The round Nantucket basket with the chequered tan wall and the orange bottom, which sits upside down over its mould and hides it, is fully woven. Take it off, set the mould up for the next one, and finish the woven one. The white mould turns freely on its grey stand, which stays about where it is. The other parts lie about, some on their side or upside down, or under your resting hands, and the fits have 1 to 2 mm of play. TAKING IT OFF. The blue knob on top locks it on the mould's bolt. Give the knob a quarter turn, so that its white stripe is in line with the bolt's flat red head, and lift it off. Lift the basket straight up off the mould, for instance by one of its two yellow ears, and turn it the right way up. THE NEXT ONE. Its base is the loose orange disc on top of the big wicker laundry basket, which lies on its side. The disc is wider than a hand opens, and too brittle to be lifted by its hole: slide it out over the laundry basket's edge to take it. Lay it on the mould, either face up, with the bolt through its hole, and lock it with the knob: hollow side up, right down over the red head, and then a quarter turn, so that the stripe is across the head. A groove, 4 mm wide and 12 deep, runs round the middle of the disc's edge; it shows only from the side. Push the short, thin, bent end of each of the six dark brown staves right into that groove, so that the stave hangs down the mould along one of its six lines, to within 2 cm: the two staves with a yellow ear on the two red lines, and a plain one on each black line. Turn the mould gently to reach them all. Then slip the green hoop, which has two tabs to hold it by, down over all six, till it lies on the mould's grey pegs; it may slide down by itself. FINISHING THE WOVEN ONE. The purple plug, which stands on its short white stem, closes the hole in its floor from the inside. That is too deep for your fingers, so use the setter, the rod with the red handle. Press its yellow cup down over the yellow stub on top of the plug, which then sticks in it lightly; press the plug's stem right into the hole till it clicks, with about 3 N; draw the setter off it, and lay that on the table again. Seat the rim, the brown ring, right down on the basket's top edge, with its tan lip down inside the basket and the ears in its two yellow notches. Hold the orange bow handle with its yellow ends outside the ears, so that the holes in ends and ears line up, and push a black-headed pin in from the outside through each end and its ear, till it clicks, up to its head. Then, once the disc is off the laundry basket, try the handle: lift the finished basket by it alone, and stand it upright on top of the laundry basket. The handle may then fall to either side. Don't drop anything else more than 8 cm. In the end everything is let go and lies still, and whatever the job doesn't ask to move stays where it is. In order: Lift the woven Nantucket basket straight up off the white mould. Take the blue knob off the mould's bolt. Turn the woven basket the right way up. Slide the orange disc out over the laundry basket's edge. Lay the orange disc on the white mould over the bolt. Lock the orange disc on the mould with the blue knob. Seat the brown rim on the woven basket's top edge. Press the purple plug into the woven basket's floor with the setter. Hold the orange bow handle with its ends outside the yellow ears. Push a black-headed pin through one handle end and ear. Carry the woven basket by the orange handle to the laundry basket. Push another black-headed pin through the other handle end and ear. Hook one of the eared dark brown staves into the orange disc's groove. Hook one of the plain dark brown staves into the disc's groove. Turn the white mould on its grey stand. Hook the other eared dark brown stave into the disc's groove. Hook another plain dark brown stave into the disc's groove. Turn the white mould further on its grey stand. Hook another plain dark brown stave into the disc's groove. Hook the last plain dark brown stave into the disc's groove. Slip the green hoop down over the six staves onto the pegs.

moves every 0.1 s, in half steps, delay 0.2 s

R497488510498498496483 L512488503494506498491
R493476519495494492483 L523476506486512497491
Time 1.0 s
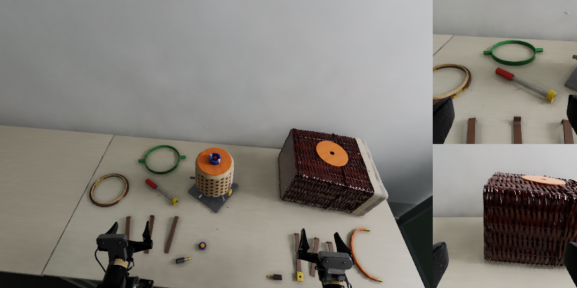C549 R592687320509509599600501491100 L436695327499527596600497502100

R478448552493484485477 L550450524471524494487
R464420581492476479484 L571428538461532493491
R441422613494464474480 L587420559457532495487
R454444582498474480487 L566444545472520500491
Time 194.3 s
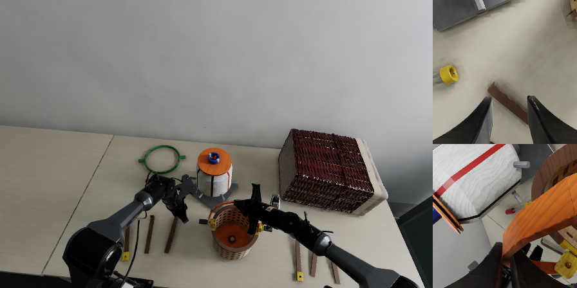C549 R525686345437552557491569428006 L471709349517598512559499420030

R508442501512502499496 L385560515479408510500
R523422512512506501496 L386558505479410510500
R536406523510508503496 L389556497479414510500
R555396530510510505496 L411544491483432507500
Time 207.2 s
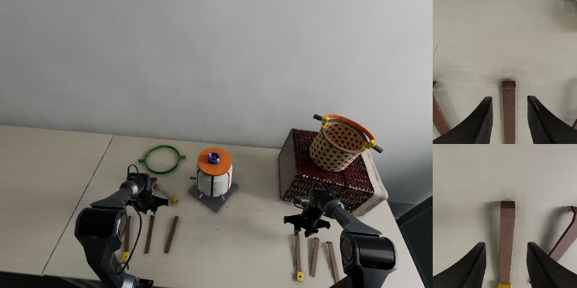C549 R591726332495598480599502487034 L441726353501600499600499501030

R500534502 L500540502
R500528504 L500536500
R500524506 L500532500
R500522504 L500532500
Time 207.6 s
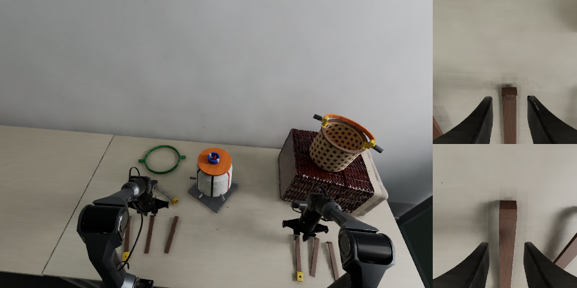C549 R590731330495598480599502486029 L441731352501600500600499501030

R500520504504502500500 L500528500
R500520504 L500526500
R500518506 L500526500
R500518506 L500526500
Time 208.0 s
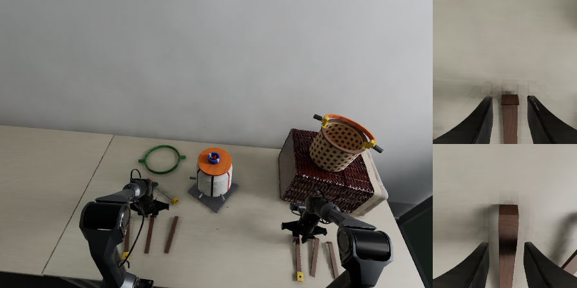C549 R590735329495598480599502486029 L440734352501600500600499501030

R500514506 L500522500
R500508506 L500516500
R501504508 L500512498
R503502508 L500508498
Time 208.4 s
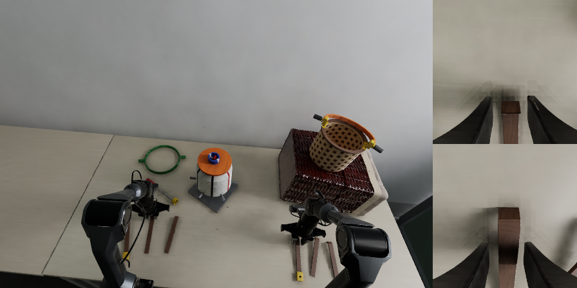C549 R590737329495598480599502485029 L440737353501600500600499501030

R502502506 L500508498
R500502506 L500508500
R500500506 L500508500
R500500504 L500506500
hold
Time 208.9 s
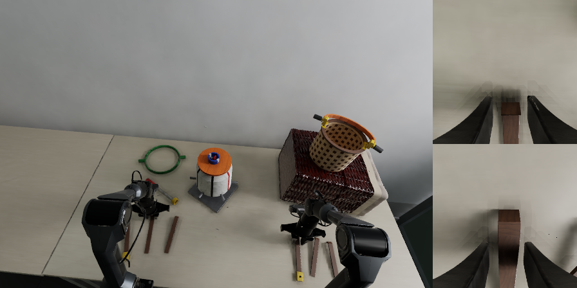C549 R590738329495598480599502485029 L440737352501600500600499501030

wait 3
R500498504
R500498506
R500498506
R501498508
R501496508
R501496508
R500498506
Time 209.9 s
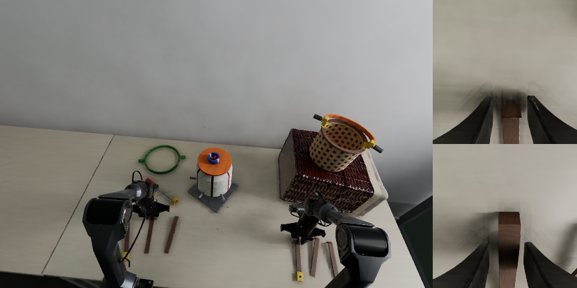C549 R590738330495598481599502485029 L440738352501600499600499501030

R500498504
hold
hold
hold
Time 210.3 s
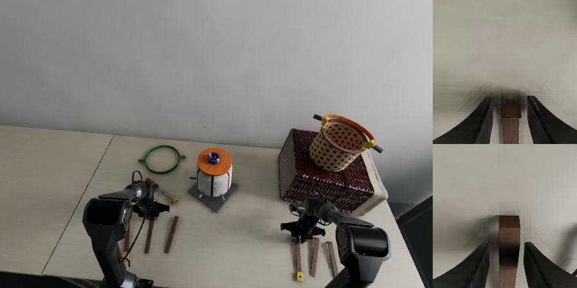C549 R590737331495598482599502485029 L440738352501600499600499501030

hold
R500500500500500500472 L500500500500500500470
R500500500500500500472 L500500500500500500470
R500500500500500500486 L500500500500500500485
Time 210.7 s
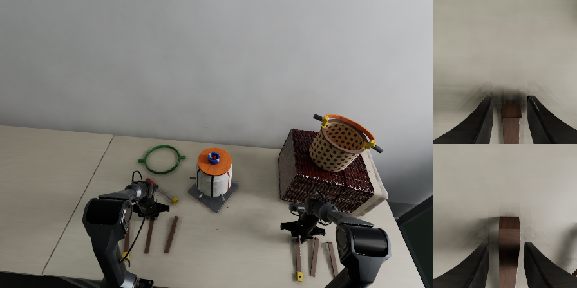C549 R590737331495598482599502485022 L440738352501600499600499501023

R500500500500500500486 L500500500500500500486
R500500500500500500486 L500500500500500500486
hold
R500490500
R500480500
R492450505512500497490
R485422509524500494490
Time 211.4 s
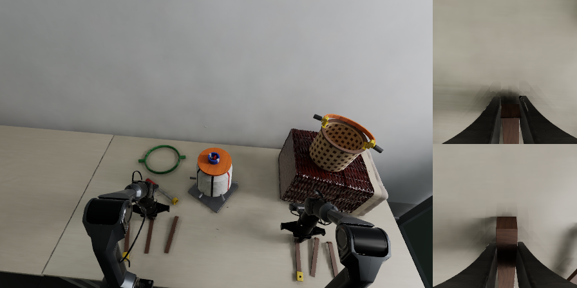C549 R590737331495598482599502485015 L440738352501600499600499501016

R472402520545496488490
R462396525561492487490
R451404540571484488490
R446412558580478492490
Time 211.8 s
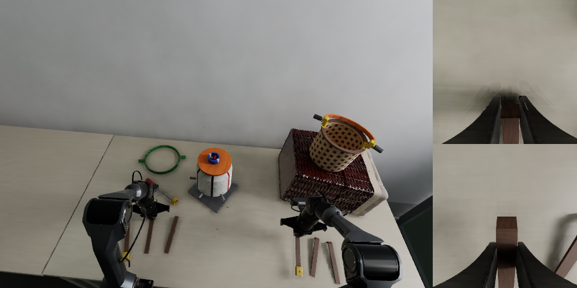C549 R587725334500600498599500487015 L440738352501600499600499501016

R436416577582470495490
R429414586580464500490
R411414589579456504490
R399412590575450508490
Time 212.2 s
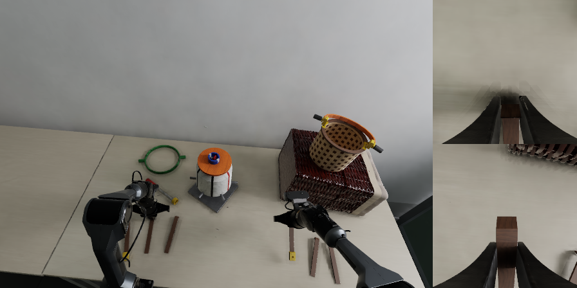C549 R578710343502592539600497500015 L440738352501600499600499501016

R382414586571444514490
R372416578566440517490
R363432567558434519490
R358438559554430520490
